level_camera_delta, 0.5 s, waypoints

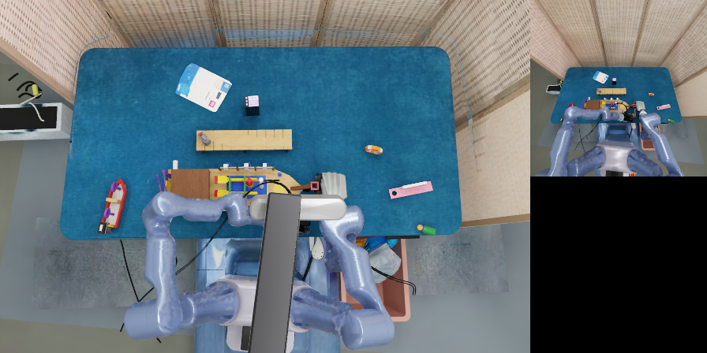R 182 1385 194, -50 87 -1, -6 -2 100, 11, tips -31 88 127, -29 123 128, -28 83 92, -42 84 79, -72 98 93. L 161 1292 105, 93 -25 27, 26 97 1, 12, tips 16 86 121, 13 122 122, 15 85 84, 29 85 71, 58 99 87. Camera 1422, 0 99 17, 100 0 0

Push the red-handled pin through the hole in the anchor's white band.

R501487500500500500489t500500500i500500500l500500500 L500500500500500500488t500500500i500500500
